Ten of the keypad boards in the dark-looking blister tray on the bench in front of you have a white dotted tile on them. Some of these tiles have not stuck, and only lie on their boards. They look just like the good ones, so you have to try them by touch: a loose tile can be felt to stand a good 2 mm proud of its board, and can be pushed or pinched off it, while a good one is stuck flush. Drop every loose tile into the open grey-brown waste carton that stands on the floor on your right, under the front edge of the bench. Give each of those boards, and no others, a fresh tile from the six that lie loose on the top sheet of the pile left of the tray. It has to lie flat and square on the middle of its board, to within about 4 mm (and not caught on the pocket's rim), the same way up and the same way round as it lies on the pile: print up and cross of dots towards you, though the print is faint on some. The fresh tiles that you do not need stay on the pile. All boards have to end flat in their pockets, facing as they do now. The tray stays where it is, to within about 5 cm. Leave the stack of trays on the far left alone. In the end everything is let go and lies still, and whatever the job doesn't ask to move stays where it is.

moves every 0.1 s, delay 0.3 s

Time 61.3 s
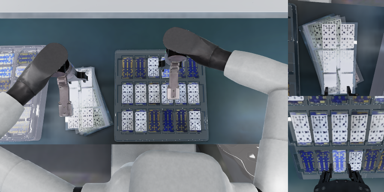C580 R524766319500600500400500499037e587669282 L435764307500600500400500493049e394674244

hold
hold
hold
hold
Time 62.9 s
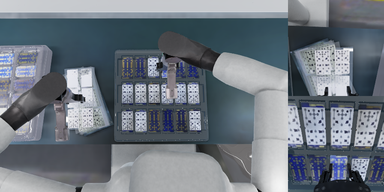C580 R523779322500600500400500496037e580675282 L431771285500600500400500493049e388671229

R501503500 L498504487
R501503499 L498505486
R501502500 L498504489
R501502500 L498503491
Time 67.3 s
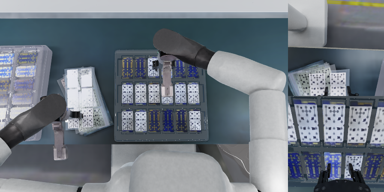C580 R517777324500600500400500496046e575675283 L429775272499600500400499492049e386668221

R489501504
R491501503
R492501502
R493500502
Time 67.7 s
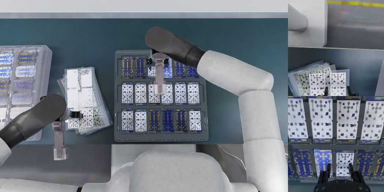C580 R512778326500600500400500497046e568677282 L429775272499600500400499492049e386668221

R496502501
R498505500
R499505500e499509498
R500503500e500507498
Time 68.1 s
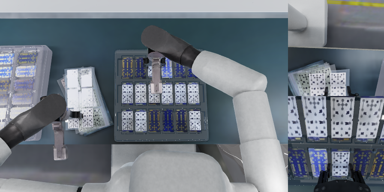C580 R510778326500600500400500497046e565678282 L429775272499600500400499492049e386668221

hold
hold
hold
R501499501
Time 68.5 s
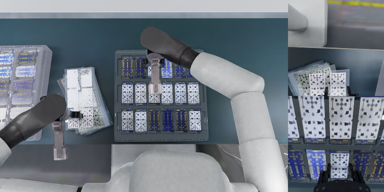C580 R509780326500600500400500497046e565680281 L429775272499600500400499492049e386668221

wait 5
R500499500500500500494
R500499500500500500494
R499499500500500500492
R499500499500500500495
hold
hold
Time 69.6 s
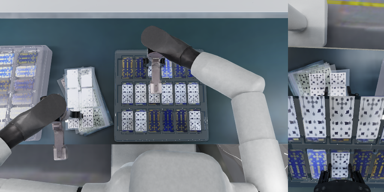C580 R510780326500600500400500498041e565680281 L429775272499600500400499492049e386668221

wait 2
R500501500
R500503500
R500503500
R499502499
hold
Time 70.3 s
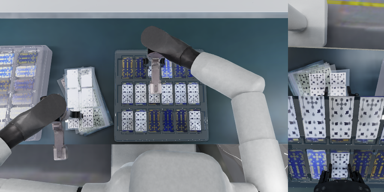C580 R510780327500600500400500498039e565680281 L429775272499600500400499492049e386668221

hold
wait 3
R500495499500500500509
R500488499500500500509
R492486490502500500507
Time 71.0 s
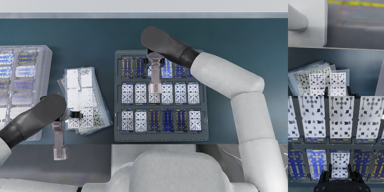C580 R510780327500600500400500498039e565680281 L429775272499600500400499492049e386668221

R482488481504501500500
R478491475504499500500
R479494476504499500500
R479496475504500500500
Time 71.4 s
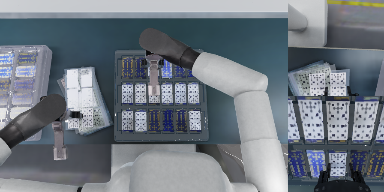C580 R506777322500600502400500499046e566678282 L429775272499600500400499492049e386668221

R478498475503500500500
R477499473503499500500
R478499473504499500500
R479499474504499500500
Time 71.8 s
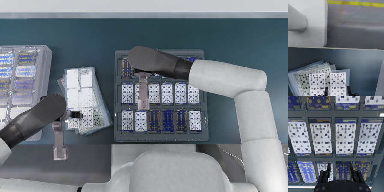C580 R497775312500600508400500499046e565678282 L429775272499600500400499492049e386668221

R487499484
R490501487
R491501489502500500500
R490501488
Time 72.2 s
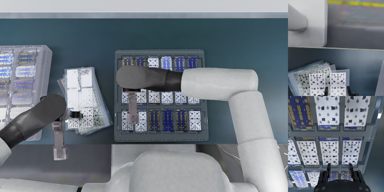C580 R489775302499599513400500498046e562679281 L429775272499600500400499492049e386668221

R493501489501500499500e491497499
R495501492e492496500
R495500495502500500500
R495500496
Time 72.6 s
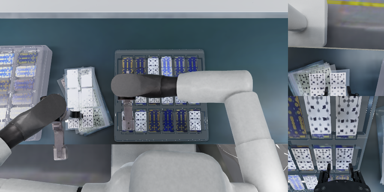C580 R485776298500599515400500499046e559679281 L429775272499600500400499492049e386668221

R495500494
R495500494501499500500
R497500495
R499500497
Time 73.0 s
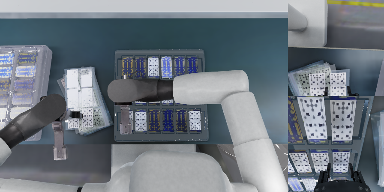C580 R483776296500599516400500499046e556679280 L429775272499600500400499492049e386668221

hold
hold
hold
R501502500
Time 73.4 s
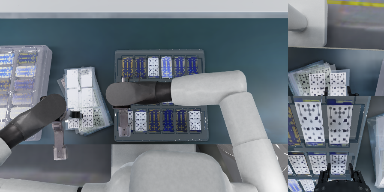C580 R482776294500599517400500498046e556679280 L429775272499600500400499492049e386668221

R501505500
R501507499
R501507500
R500506500
R500504501
R500502501
hold
